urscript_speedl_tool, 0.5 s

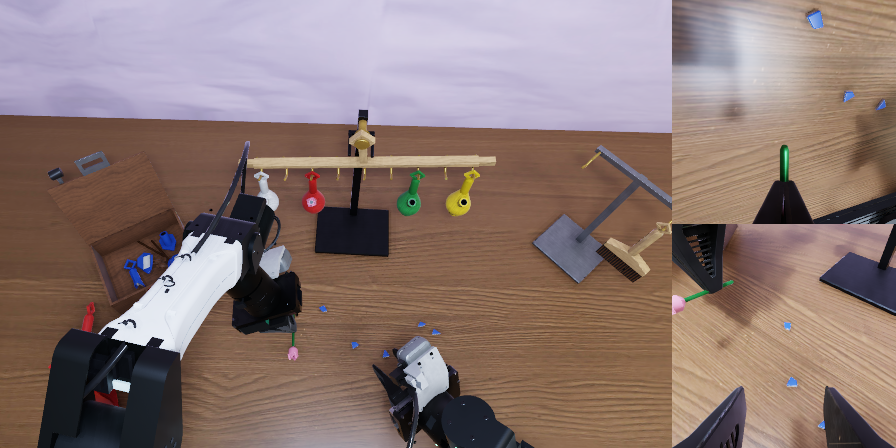R 90 716 157, -55 42 72, 80 2 60, 37. L -56 755 225, 40 90 -17, 91 -38 15, 3. Camera 849, 2 88 47, 100 -2 0

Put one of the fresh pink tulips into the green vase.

speedl(in_tool([0.009, -0.033, 0.034, 0.13, 0.06, -0.07]), a=5) # right
rq_move(160) # right
speedl(in_tool([-0.009, 0.024, -0.004, -0.25, -0.04, -0.47]), a=5) # left
rq_move(255) # left
